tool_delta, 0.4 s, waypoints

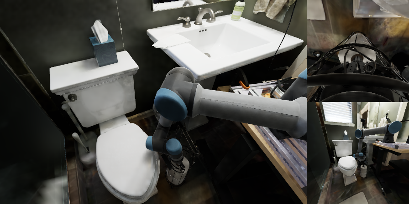R 165 979 390, 22 97 9, -46 2 89, 1. Camera 1275, 0 72 69, 100 0 0

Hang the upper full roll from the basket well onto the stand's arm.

R501500510500500500499
